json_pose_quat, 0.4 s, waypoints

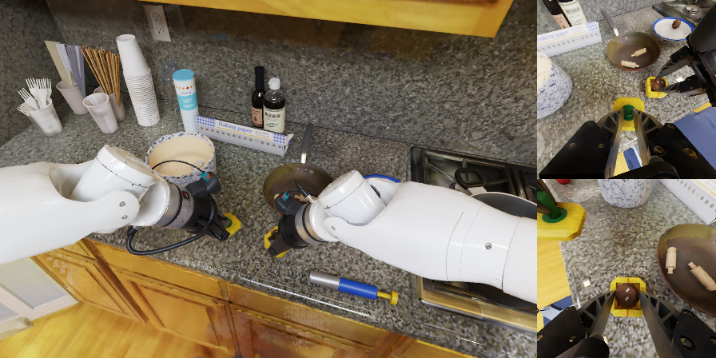R 488 48 56, 31 44 -84, 83 -55 1, 32. L 454 165 121, 48 -31 -82, -54 -84 0, 12. Camera 87 -15 668, 68 15 -72, 21 -98 0
{"right": {"position": [0.488, 0.048, 0.056], "rotation": [0.127, -0.844, -0.456, -0.251], "gripper": 0.032}, "left": {"position": [0.454, 0.165, 0.121], "rotation": [0.083, 0.915, -0.269, 0.288], "gripper": 0.012}}

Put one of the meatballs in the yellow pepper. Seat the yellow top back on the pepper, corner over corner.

{"right": {"position": [0.489, 0.046, 0.053], "rotation": [0.126, -0.845, -0.455, -0.251], "gripper": 0.047}, "left": {"gripper": 0.000}}
